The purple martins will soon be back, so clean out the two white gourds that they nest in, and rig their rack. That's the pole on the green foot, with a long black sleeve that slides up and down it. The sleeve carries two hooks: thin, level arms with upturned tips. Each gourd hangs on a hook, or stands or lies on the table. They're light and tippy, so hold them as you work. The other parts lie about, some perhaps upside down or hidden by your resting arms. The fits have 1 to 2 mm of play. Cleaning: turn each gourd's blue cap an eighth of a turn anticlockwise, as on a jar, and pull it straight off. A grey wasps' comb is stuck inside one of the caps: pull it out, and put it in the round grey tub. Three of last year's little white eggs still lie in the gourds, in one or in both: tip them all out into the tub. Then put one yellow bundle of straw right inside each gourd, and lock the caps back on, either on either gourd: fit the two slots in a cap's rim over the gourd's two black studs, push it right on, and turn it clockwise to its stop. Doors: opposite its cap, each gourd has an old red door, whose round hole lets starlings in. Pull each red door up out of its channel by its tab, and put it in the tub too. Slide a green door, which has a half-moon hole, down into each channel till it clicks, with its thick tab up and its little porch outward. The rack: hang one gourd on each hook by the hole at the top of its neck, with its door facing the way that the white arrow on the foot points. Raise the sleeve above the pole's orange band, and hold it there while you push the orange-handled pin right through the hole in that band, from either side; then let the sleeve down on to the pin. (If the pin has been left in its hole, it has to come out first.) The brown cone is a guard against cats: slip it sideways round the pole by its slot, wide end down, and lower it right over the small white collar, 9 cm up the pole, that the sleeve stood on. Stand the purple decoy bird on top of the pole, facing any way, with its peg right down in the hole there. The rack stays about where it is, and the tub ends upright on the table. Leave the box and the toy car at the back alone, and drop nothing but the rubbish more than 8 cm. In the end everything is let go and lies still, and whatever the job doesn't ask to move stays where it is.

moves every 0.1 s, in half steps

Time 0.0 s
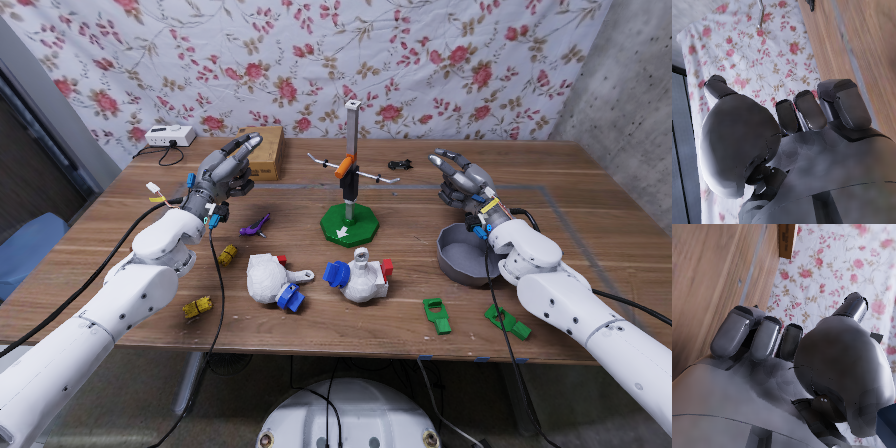C547 R554597389414485548462457418094e592576247 L459584386589478539473545586095e418574245

R491494492504496490460 L508502494489502500460
R484490482510492482460 L517506486479506499460
R469476464522486460464 L534506466456514499474
R456472448531480443484 L545512454436518499493
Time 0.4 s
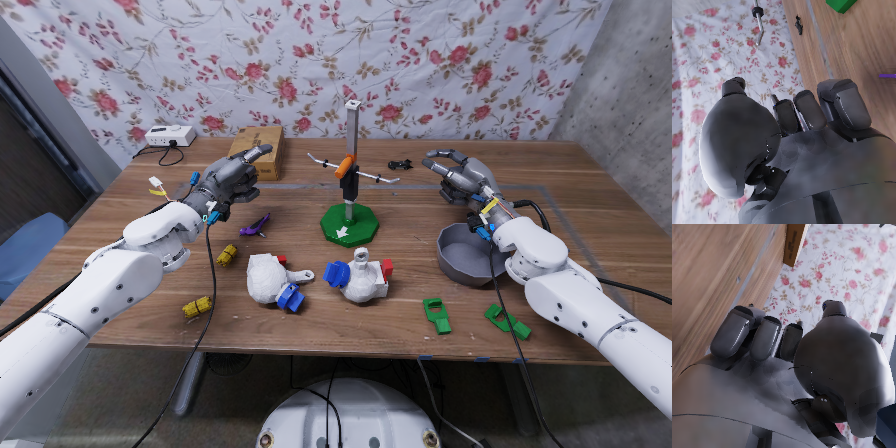C547 R549594384409498541461474412038e596574246 L464588383591486539479566572047e412571242

R448464438535476436493 L557500444431522499500
R448464435535476433500 L557496447429522498500
R448462435536476432500 L556490454431522499500
R447462437537476433500 L555484464432522498500
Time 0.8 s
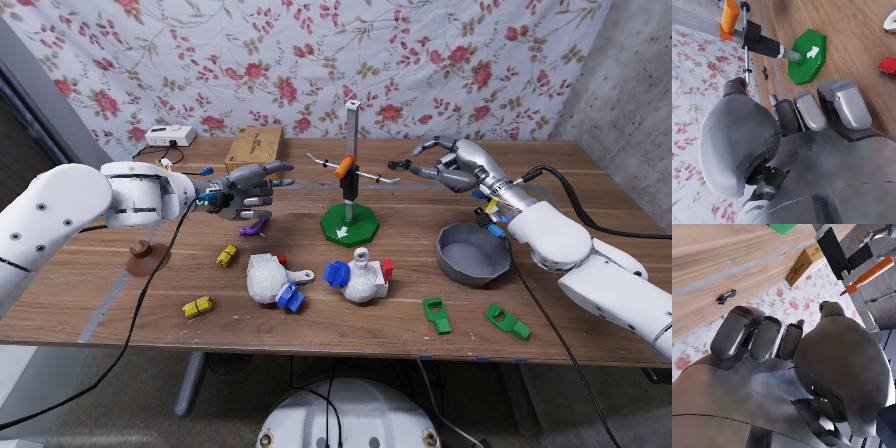C547 R538587372411534530473514405034e608567243 L476594369596503527489595529045e406562250

R446466444539478435500 L555480473435520498500
R444468448540480436500 L559482480436518496500
R443470453545480437500 L566482498462510496500e534450594
R442468457546480439500 L569484515486504497500e516460558
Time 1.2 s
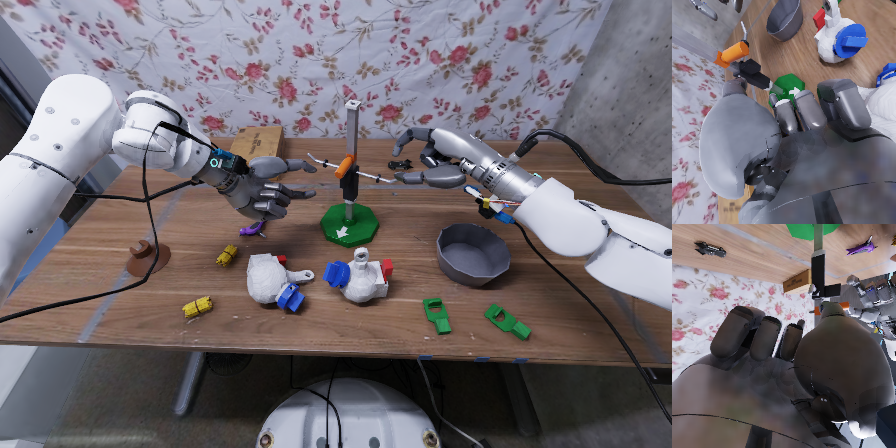C547 R528582363429562534501549413034e616560242 L488592365599508515493600494045e413555270

R443472464549482442500 L535500507
R442472468552482441500 L509506503
R442476474553484443500
R440476478555484444500 Le477474503
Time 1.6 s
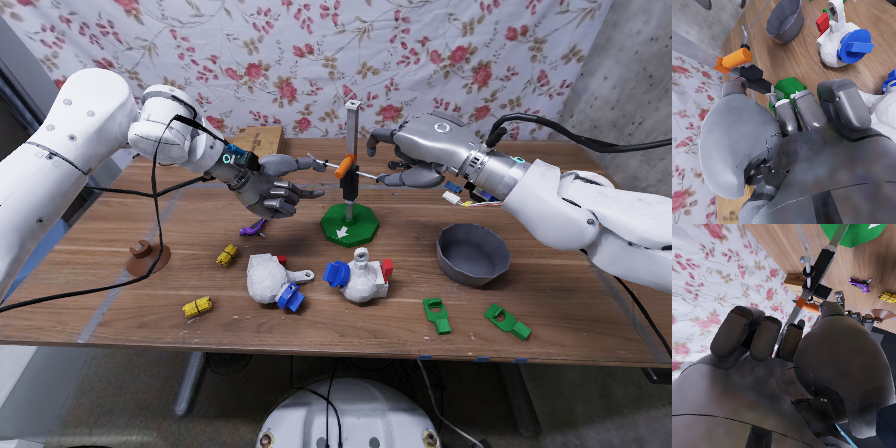C547 R517578357454572553536569437034e619556244 L492592366599509514492599493045e413553272

R440478478555484447500 Le472470503
R440478478555482447500 L491504497
R449492495539488460500 L496500501
R461504512524492476500
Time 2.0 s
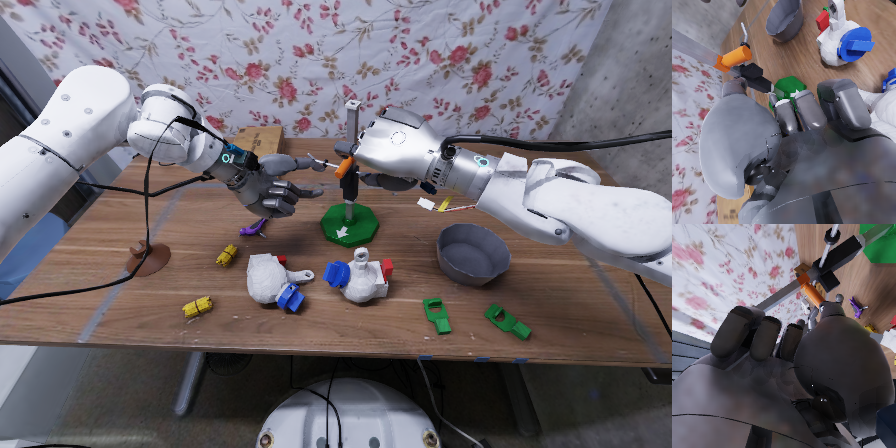C547 R507576355471564571564568465034e617555249 L491592366599510514491599493045e410549273

R473512519511496489500 Le480474503
R486514520 Le477470503
R493508513 L494502500
R497504506
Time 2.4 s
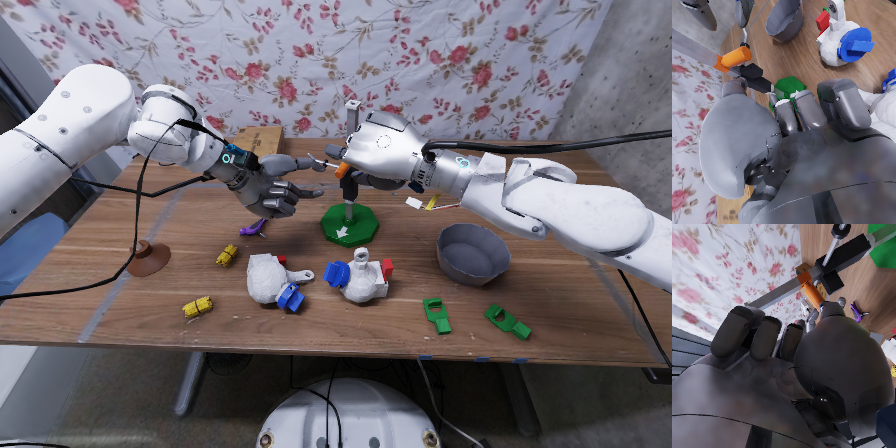C547 R505578358473562573567567468034e615557252 L491592366599510514491599493045e408547273

R499500501
hold
hold
hold
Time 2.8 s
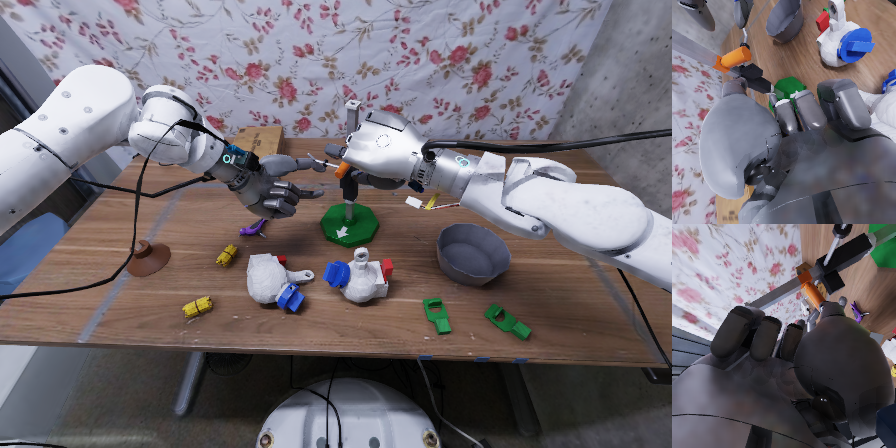C547 R505578358473562573567567468034e615557252 L491593366599510514491599493045e408546273

hold
hold
hold
R493514507501498490500
R486528514501494482500
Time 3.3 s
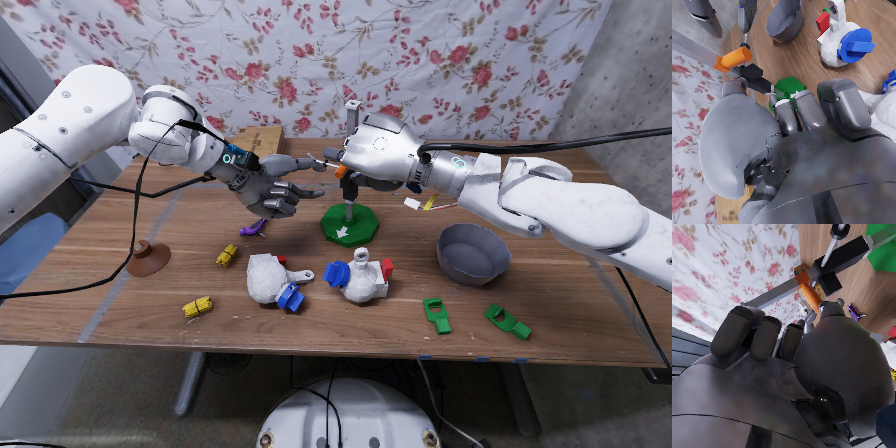C547 R504581359474563573570564469034e614557253 L491593366599509514492599493045e407546273

R485526521501496484500
R490516527501498493500
R493514521
R496512518
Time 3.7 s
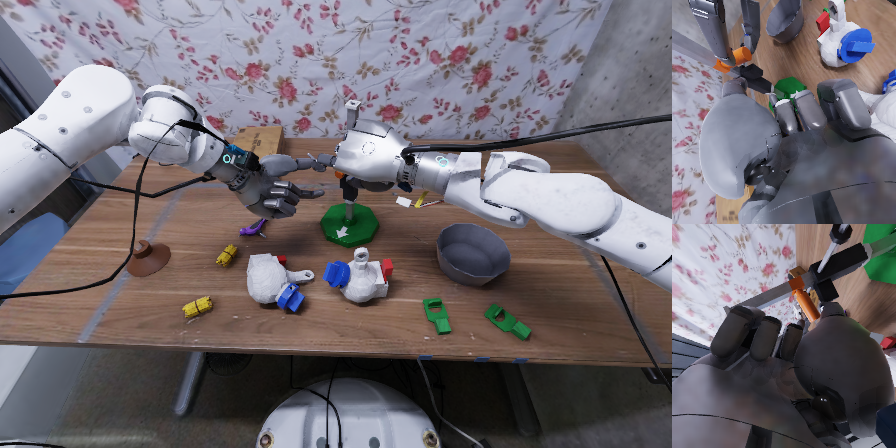C547 R502585363476564573574561470034e611557258 L491592366599509514492599493045e407546273

R496508513
R497506509
R499502504
hold
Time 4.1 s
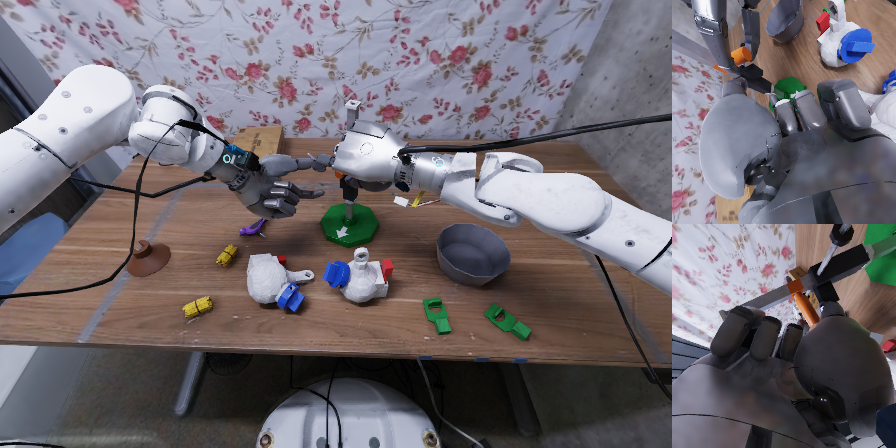C547 R501586364476564573574561470034e610558259 L491592366599509514492599493045e407546273

hold
hold
hold
R500500500500500500466
R500500500500500500466
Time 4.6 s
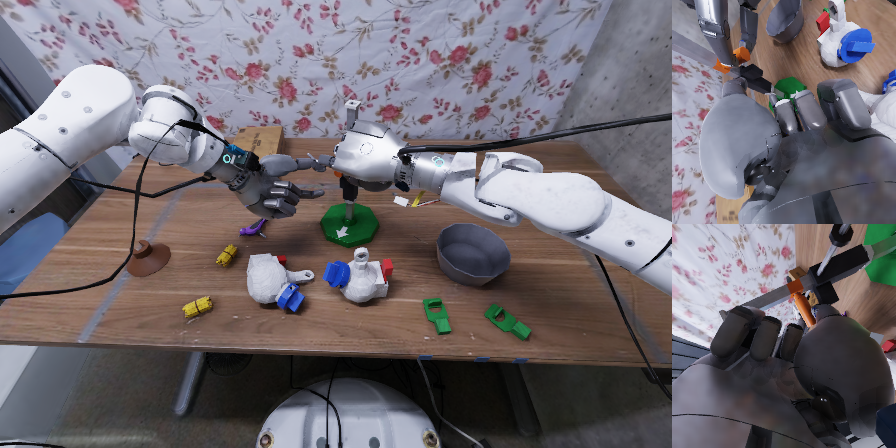C547 R501586364476565573574560470014e610558259 L491592366599509514492599493045e407546273

R500500500500500500489
R500498500500500500489
R500498500500500500489
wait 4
R497500494
R494500489
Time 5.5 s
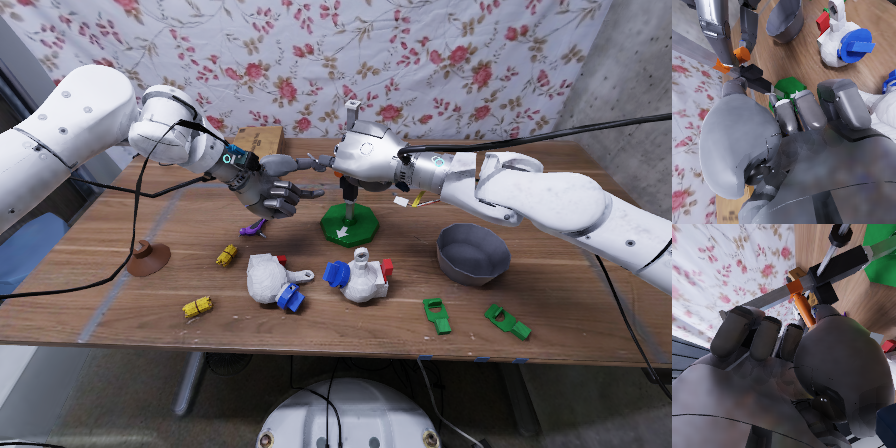C547 R502586364477565573574560470014e610558259 L491592366599509514492599493045e407546273

R493500487
R493500485
R491500483
R491500486
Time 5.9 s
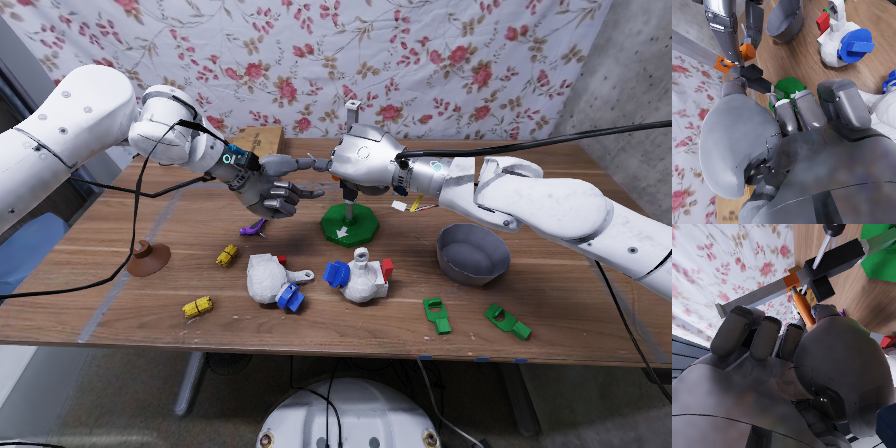C547 R500586361477565573574560470014e610558258 L491592366599509514492599493045e407546273

R493500487
R493500485
R493500485
R494500486
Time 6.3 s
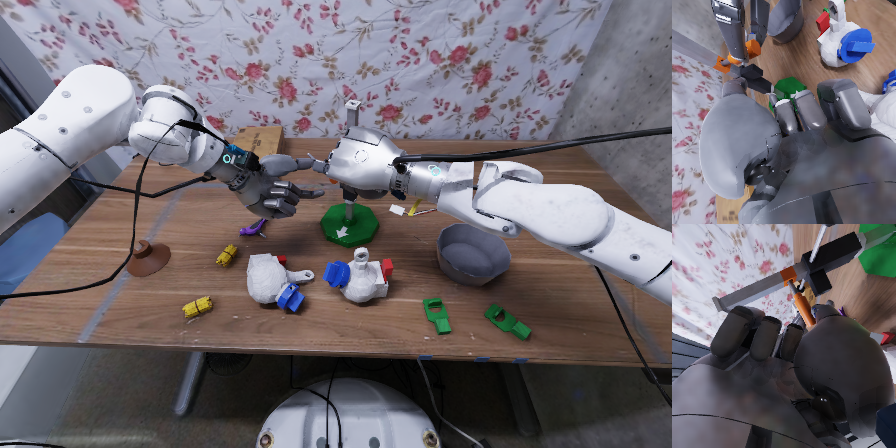C547 R499586359477565573574560470014e610559257 L491592366599509514492599493045e407546273

R494500486
R493500487
R494502489
R494504486
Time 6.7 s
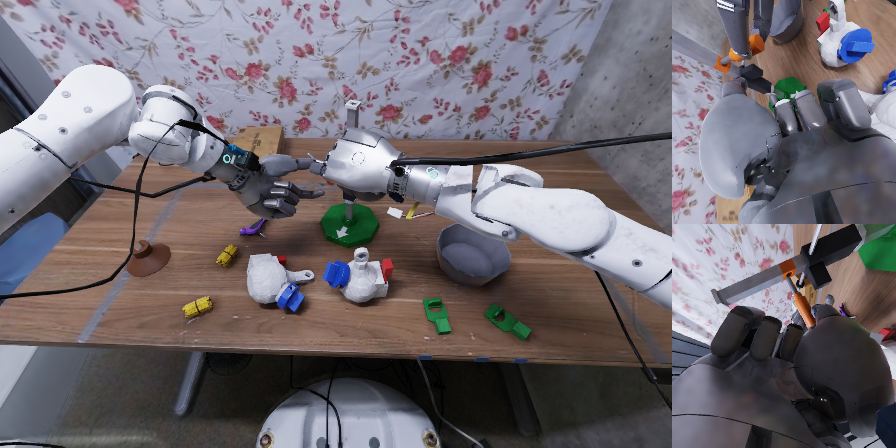C547 R498585357476564573574561470014e610559256 L491592366599509514492599493045e407546273

R494506486
R498506490
R501506496
R501504499
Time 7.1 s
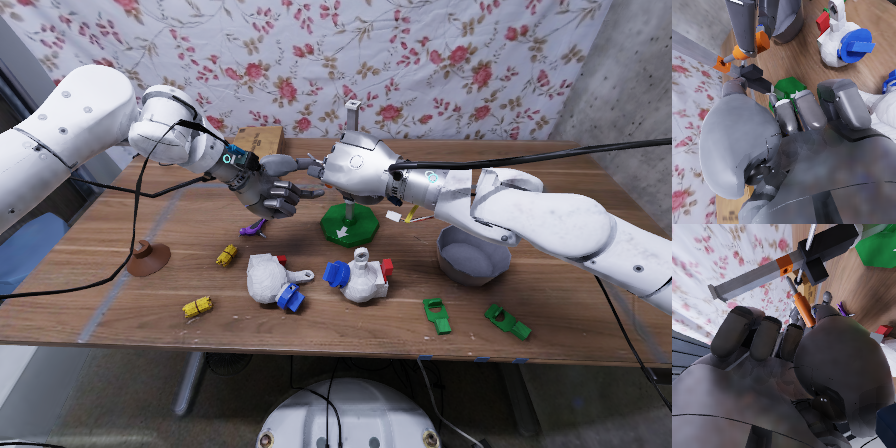C547 R497586356476564573574561470014e611559255 L491592366599509514492599493045e407546273

R501504499
R501504499
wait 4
R504498482501500507490 L507500501
R508496463502498516490 L517502503500502497500
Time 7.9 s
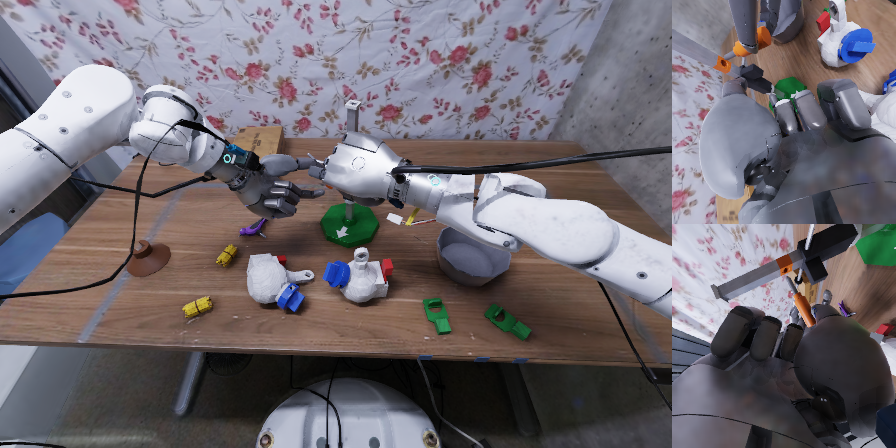C547 R498585354474563573572564471014e612560253 L492592366599509514492599493045e408546273

R511502452502498518490 L534504505500504497500
R514506452502498518490 L544506507501504499500
R512504456502498516490 L545502505e514492520
R511506463500500511490 L540502505e511488517
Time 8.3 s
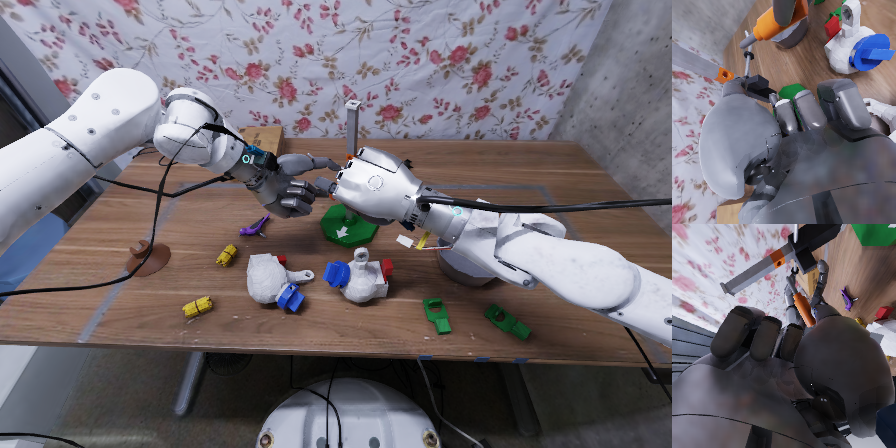C547 R500584345466558574564572473014e615560245 L500593367599507512493600494045e411546276

R508504474500500508490 L525504503
R504502482499498507490 L520502503
R503500491 L514502503
L510502501
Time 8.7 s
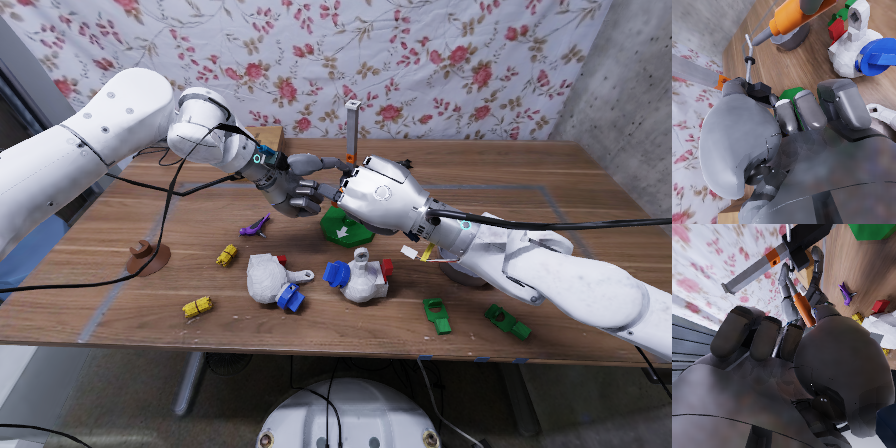C547 R500585342463557574561574473014e616560242 L503593367599508512493600494045e412546278

L504502501
hold
hold
hold
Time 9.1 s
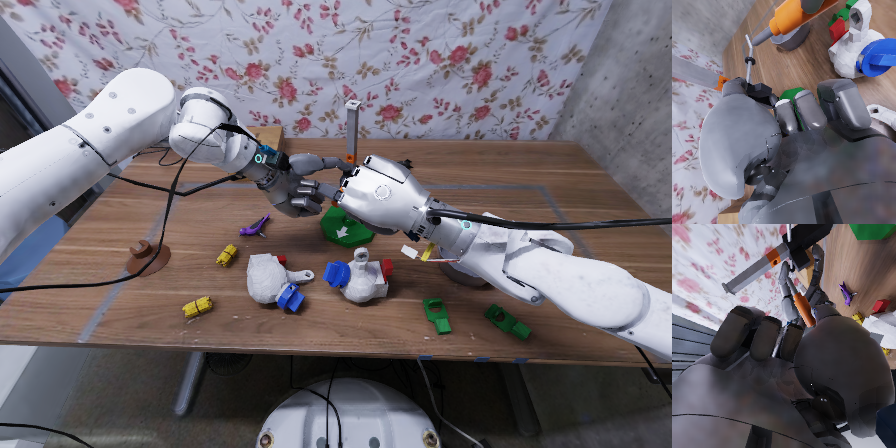C547 R500585342463557574561574473014e616560241 L503593367599508512493600494045e413546278

hold
hold
L500500500500500500460
L500500500500500500460
L500502500500500500482
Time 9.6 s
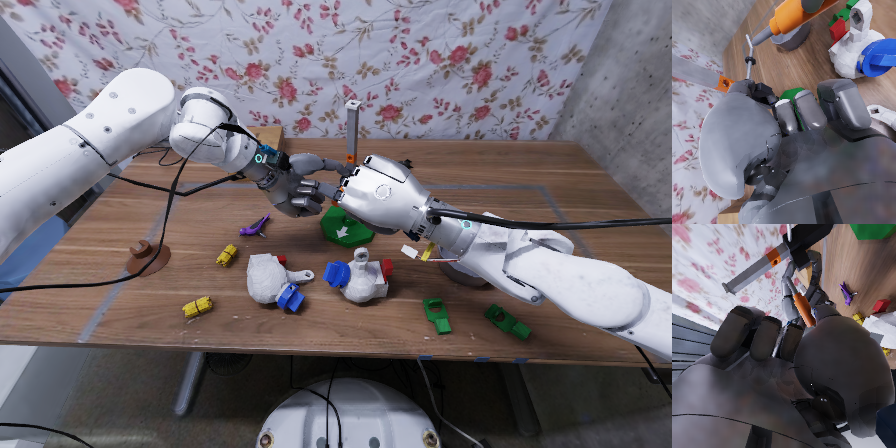C547 R500585342463557574561574473014e616560241 L504593367599508512493600494023e413546278

L500502500500500500482
L500502500500502500482
hold
hold
hold
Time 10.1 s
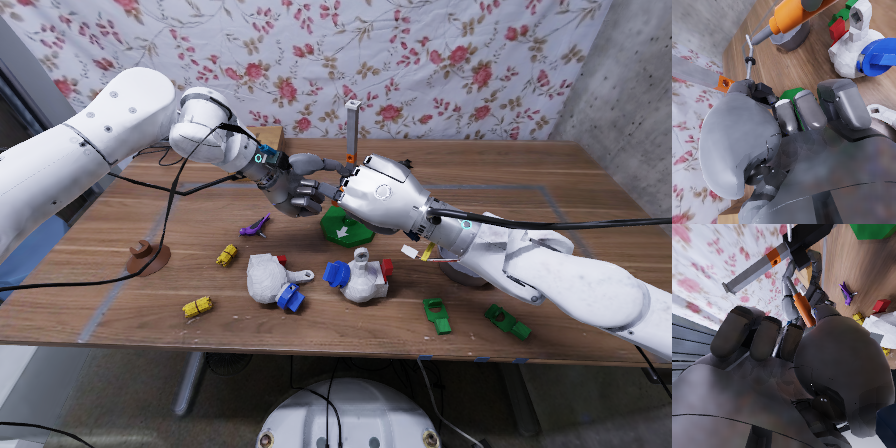C547 R500585342463557574561575473014e616560241 L504593367599507511493600494023e413546278

hold
L500480500
L500460500
L500446500
L500442500
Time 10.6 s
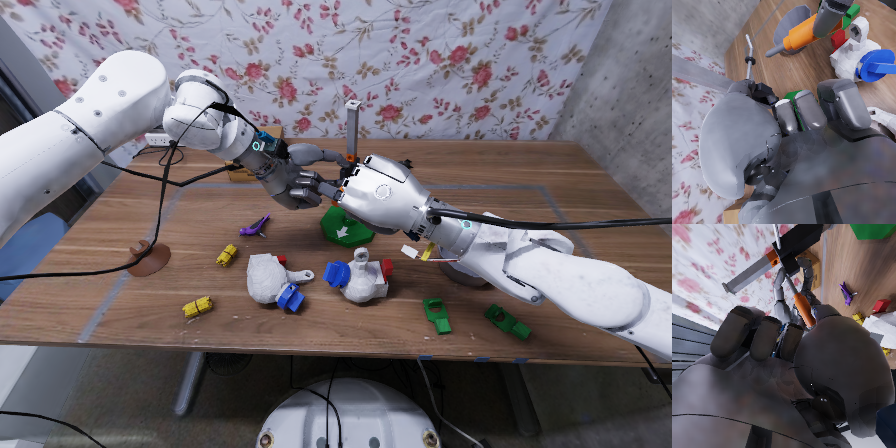C547 R500585342463557574561575473014e616560241 L504587367599508512493599493022e412543279

L500442500
L500442500e482462510
L500442500e479456510
L499442501
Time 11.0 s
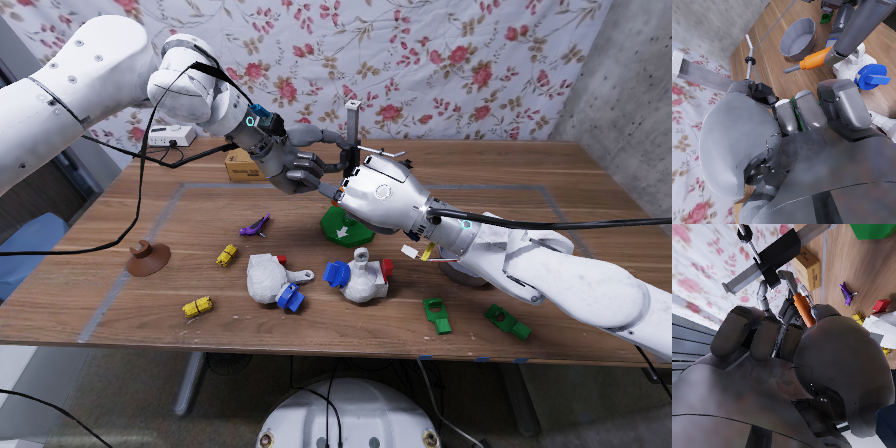C547 R500585342463557574561575473014e616560241 L504577367599508512493600493022e410538281

L499442501
L500442500
L501442501e483452509
L501442501e480444509
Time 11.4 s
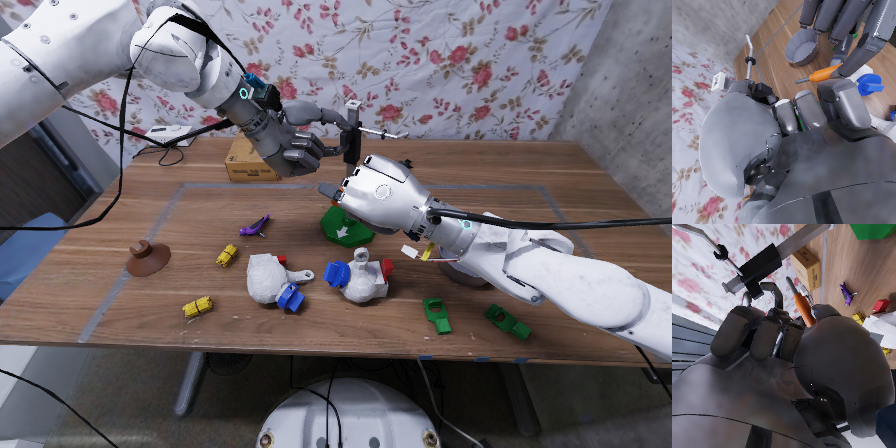C547 R500585342463557574561575473014e616560241 L504567367599508511493599493022e408532282

L499460501
L499478501
L500492500
L500494500
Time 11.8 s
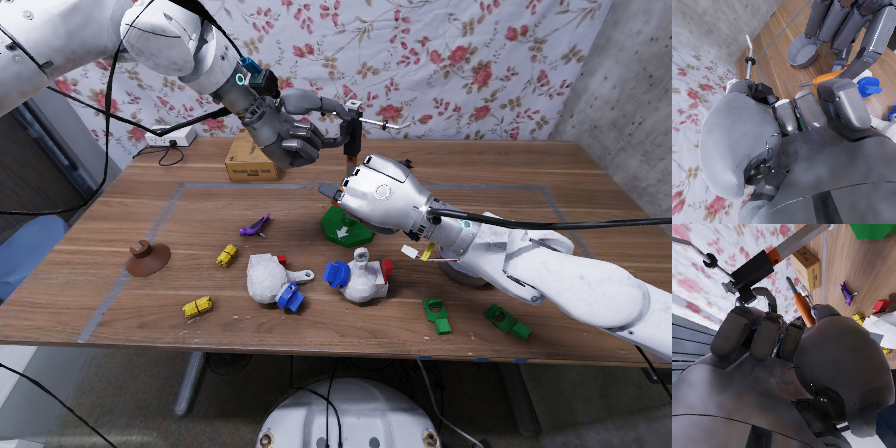C547 R500585342463557574561575473014e616560242 L504564367599508511493600493022e407528283

L500494500
L500496500
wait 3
R494500509
R489500520501502499490
R479502541500506497490
R471502558499506496490
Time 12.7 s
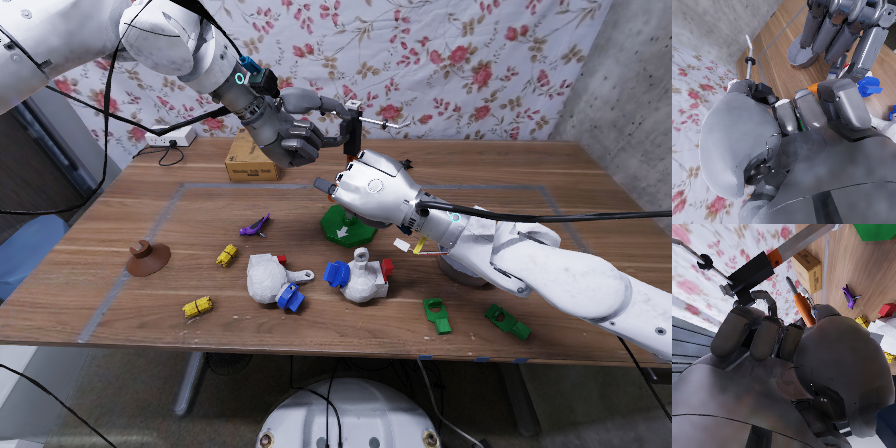C547 R498585347465557574562574472014e613562244 L504564367599508511493600494022e407528283

R484498557
R500494548
R509498534
R507500521
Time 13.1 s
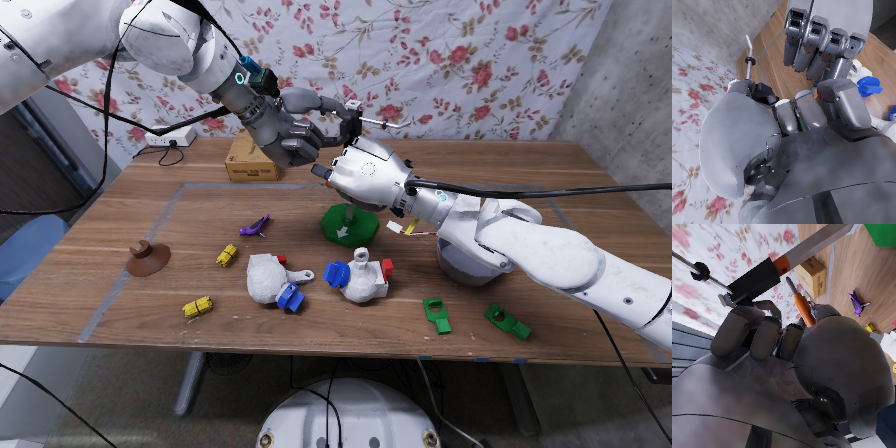C547 R498585355466557575562573471014e610563250 L504564367599508511493600494022e407528283

R502500510
R500500506
hold
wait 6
R501502504
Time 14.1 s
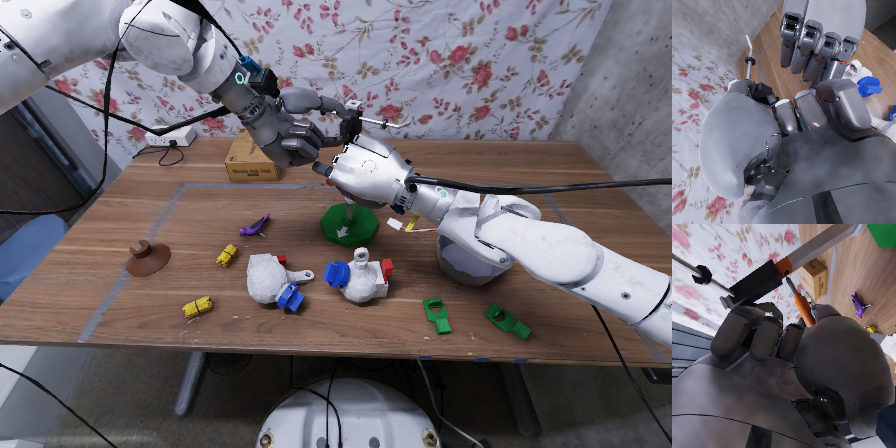C547 R498585356466557575562573471014e609563251 L504564367599508511493600494022e407528283

R504502510499498499490
R506502508
R506498511
R507500513
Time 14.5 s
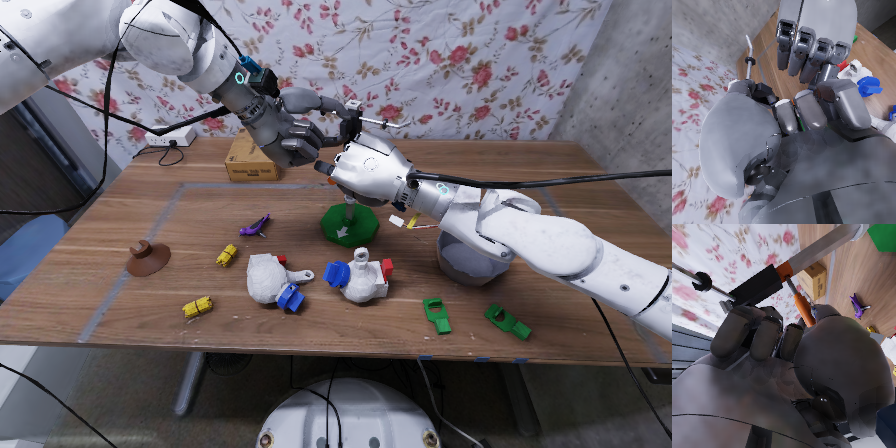C547 R499585358466558574562573471014e609562252 L504564367599508511493600494022e407528283

R506500511
R506498511
R506498511
R506498511
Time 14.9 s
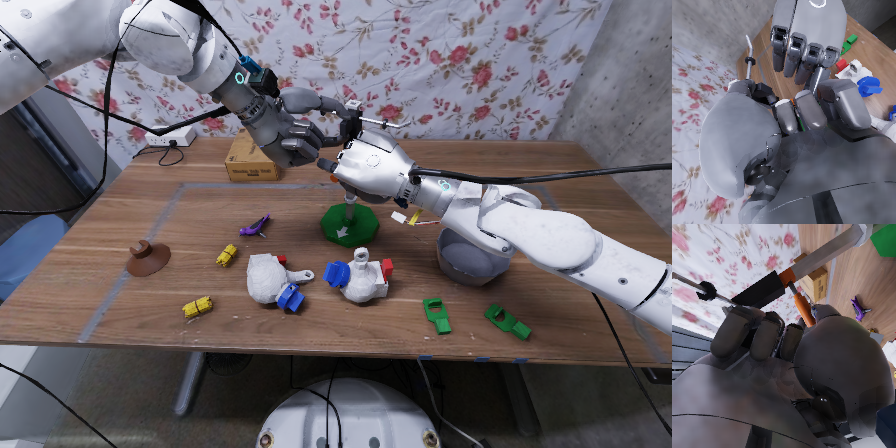C547 R500585360466558574563573471014e609562253 L504564367599508511493600494022e407528283

R506498511
R507498513
R506498511
R506498511
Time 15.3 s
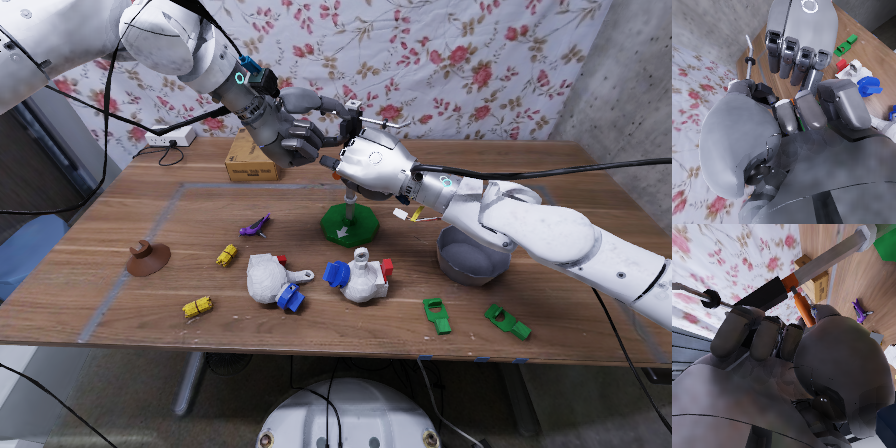C547 R501585362466558574563573471014e609562254 L504564367599508511493600494022e407528283

R506498514
R506498511
R506498511
R507498513
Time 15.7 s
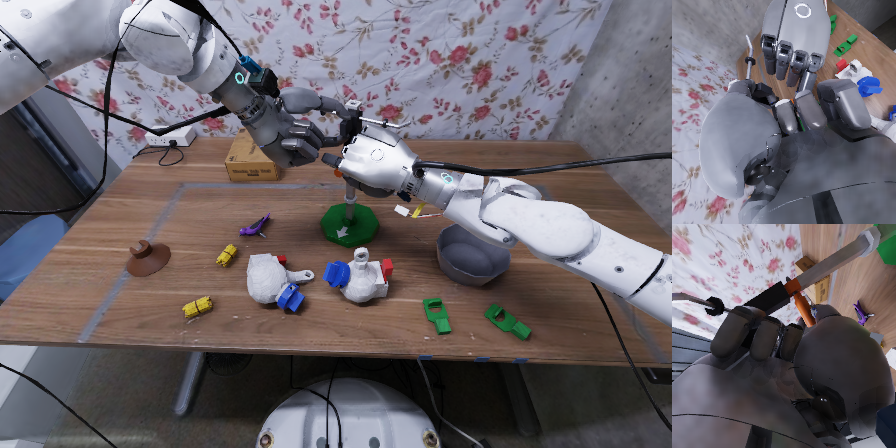C547 R502585364466558574563573471014e609561255 L504564367599508511493600494022e407528283

R506498511
R504498507
R503498506
R500500500
hold
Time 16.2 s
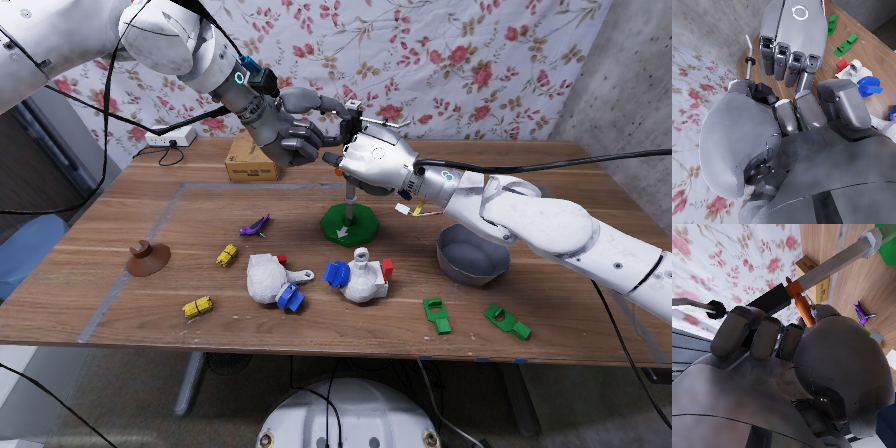C547 R502585364466558574563573472014e608561255 L504563367599508511493600494022e407528283

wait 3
L500504500
L500506500
L500508500
L500510500e493486499
